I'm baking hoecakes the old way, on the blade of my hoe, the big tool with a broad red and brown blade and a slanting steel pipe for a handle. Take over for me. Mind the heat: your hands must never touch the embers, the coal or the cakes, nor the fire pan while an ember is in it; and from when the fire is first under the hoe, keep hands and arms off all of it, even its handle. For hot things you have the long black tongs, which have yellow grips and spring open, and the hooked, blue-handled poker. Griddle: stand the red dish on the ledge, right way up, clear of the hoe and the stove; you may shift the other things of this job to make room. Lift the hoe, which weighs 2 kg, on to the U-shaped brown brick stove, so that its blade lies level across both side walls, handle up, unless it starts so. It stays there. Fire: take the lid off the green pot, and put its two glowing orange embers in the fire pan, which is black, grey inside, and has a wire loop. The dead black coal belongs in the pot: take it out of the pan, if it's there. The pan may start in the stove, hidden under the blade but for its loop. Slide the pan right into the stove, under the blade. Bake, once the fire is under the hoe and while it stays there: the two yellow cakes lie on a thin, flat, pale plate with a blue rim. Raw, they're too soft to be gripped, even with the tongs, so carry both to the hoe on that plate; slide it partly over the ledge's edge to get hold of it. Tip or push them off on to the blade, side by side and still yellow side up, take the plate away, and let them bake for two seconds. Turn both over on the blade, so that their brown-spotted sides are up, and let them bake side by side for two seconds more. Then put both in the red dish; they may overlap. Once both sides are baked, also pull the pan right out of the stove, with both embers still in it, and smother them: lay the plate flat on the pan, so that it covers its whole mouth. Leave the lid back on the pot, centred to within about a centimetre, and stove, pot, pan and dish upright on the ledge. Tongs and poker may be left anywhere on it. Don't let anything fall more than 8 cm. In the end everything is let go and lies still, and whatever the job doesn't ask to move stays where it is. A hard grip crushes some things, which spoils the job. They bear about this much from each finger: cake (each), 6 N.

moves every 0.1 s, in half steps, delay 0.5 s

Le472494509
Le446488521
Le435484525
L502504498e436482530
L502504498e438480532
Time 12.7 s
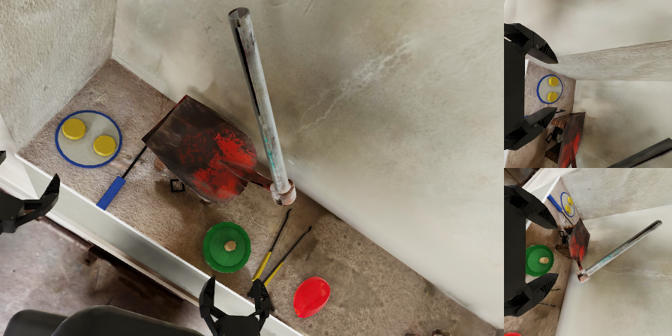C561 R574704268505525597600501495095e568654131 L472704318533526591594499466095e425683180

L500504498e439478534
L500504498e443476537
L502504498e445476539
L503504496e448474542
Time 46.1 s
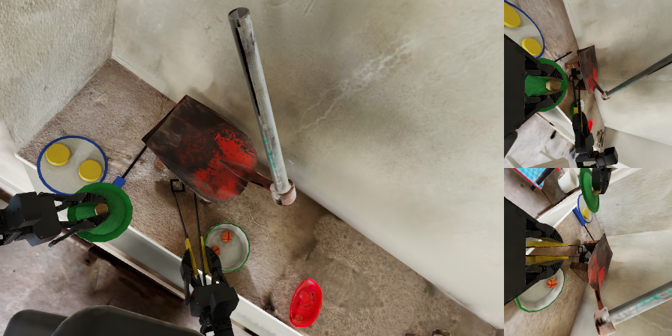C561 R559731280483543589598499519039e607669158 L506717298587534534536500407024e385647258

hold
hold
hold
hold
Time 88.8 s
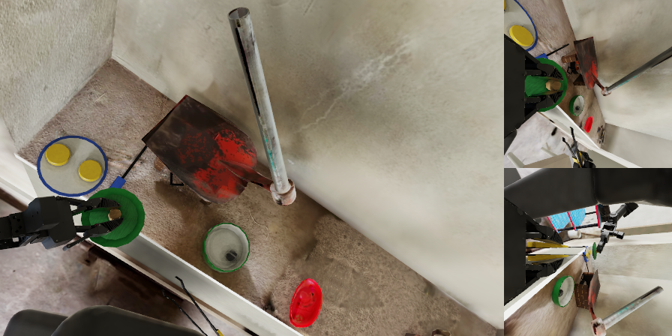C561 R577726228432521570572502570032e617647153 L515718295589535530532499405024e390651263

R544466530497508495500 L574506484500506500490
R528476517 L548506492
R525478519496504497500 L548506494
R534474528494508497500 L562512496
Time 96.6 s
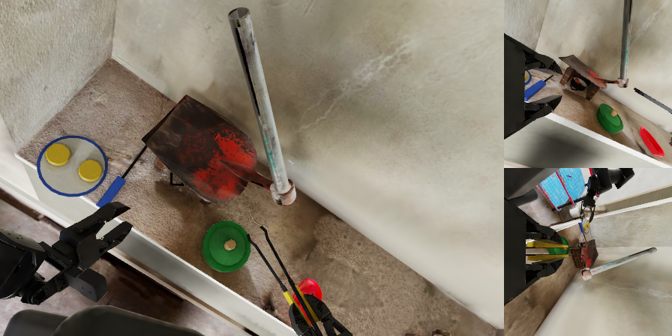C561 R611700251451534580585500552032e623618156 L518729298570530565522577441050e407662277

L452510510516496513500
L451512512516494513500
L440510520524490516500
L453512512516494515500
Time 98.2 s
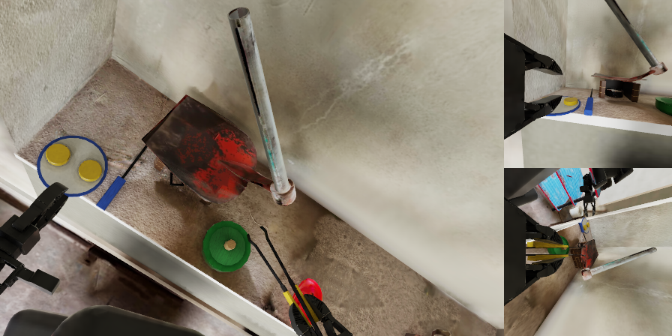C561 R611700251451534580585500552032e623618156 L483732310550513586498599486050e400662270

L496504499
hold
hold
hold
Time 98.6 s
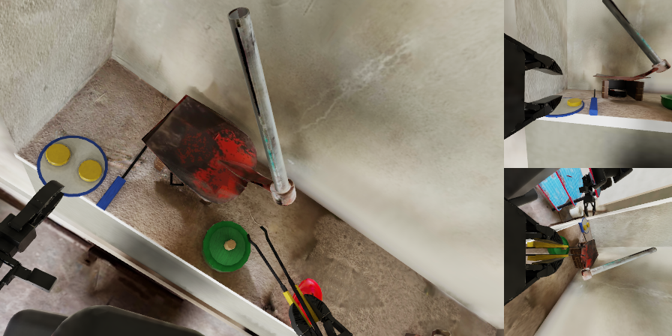C561 R611700251451534580585500552032e623618156 L481732312549510587496599490050e400662269

hold
L487530502
L477556504
L475572504
L479572504
L487548502
L502528513e506518489
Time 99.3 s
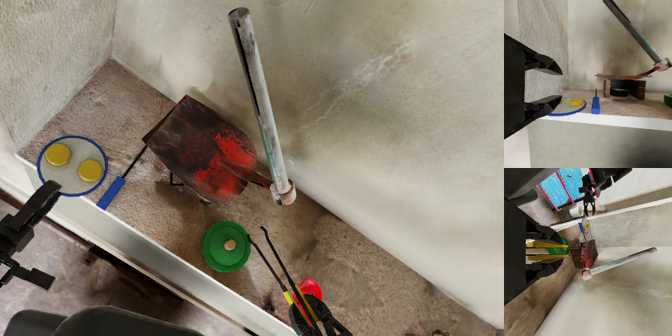C561 R611700251451534580585500552032e623618156 L479733312548510587495600491050e400664268

L514518523e509518493
L517512529
L521504532
L515500521500498500460
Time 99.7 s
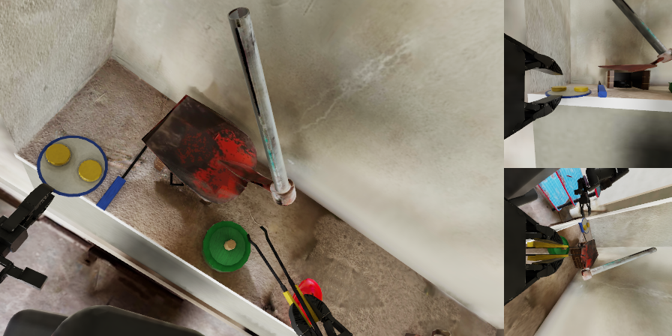C561 R611700251451534580585500552032e623618156 L475746313548510587495599491050e403668267

L507498509500498500460
L502500500500500500460
L502500498500502500477
L502500498500502500491
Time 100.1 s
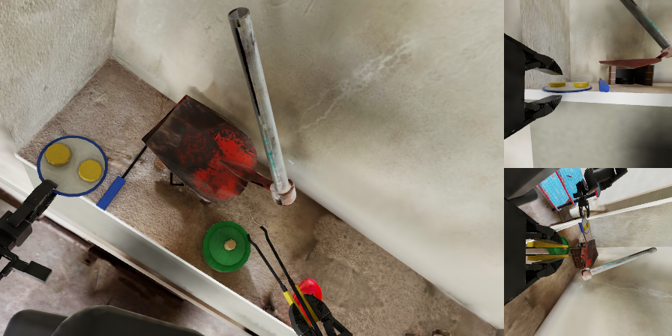C561 R611700251451534580585500552032e623618156 L477749317548510587495599491050e404671266

hold
hold
hold
L504486503
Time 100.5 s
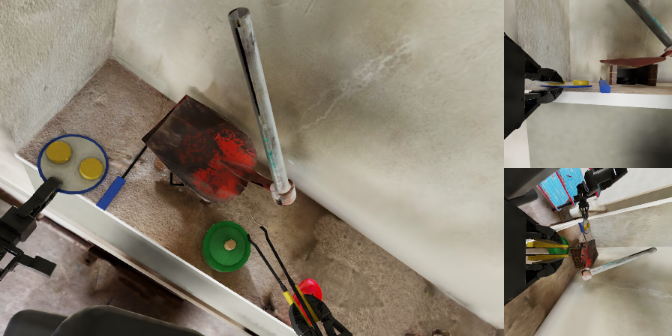C561 R611700251451534580585500552032e623618156 L478749319547510587495599491007e405671267

L504472503
L509454506505500497496
L517444507509500495496
L519440507511500494496
L521438508512500492496
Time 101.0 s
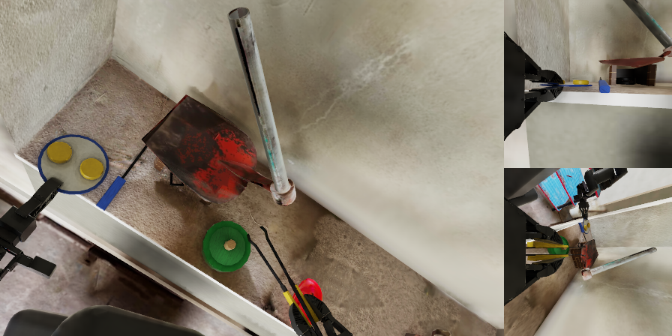C561 R611700251451534580585500552032e623618156 L478749319548511587494599491005e405671267

L517450509512500492496
L515458507509500493496
L509476506507500497496
L508484503e495504493
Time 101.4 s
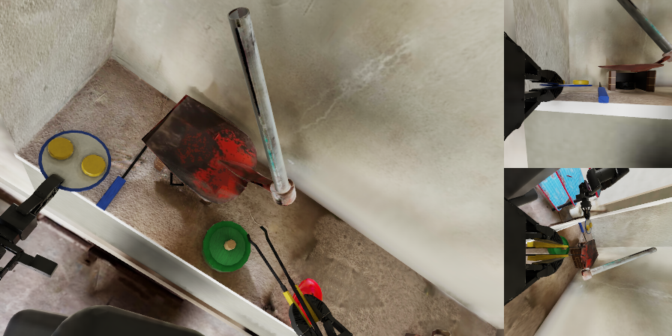C561 R611700251451534580585500552032e623618156 L479742320548509587495600493005e403668268

L504490503e495504491
L500496502
L500496500
L502494502
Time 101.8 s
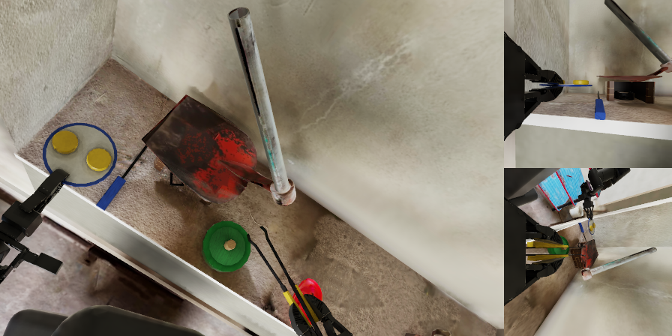C561 R611700251451534580585500552032e623618156 L482734320548502588499600498005e402667268

L502494502
L502494502
L502494502
L502494502
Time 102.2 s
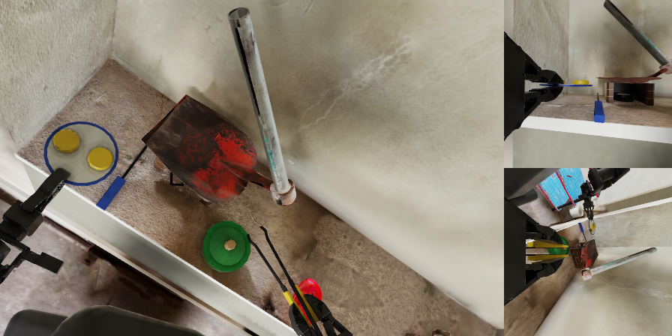C561 R611700251451534580585500552032e623618156 L482733321548501588499600499005e402667267

L502496500
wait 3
L511490496500502500496
L522482492500504500496
L535472484500508498496
L544466481500510500496
L553462477498512500496
L557458475498514498496
L561460476500514498496
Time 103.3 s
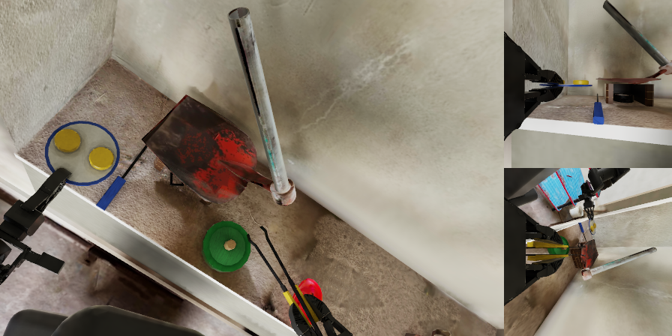C561 R611700251451534580585500552032e623618156 L483732320549500587499600500005e402667267

L561464476500514500496
L563472476500514500496
L565478477500514500496
L567486477500516500496
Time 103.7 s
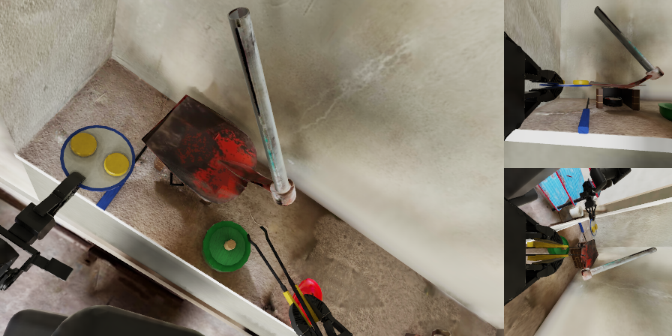C561 R611700251451534580585500552032e623618156 L492725316555501584499600500005e403666269

L569490479500516498496
L567494485498514500496
L567496489497512504496
L562498507495510507496
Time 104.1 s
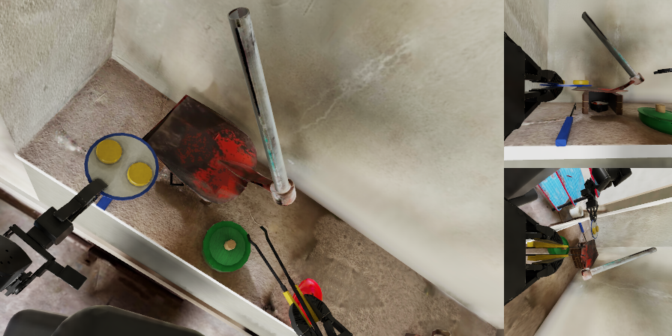C561 R611700251451534580585500552032e623618156 L504719312562501578499600500005e407665274

L557502520490506510496
L549498533487502514496
L544494538487502514496
L530480527487502514496
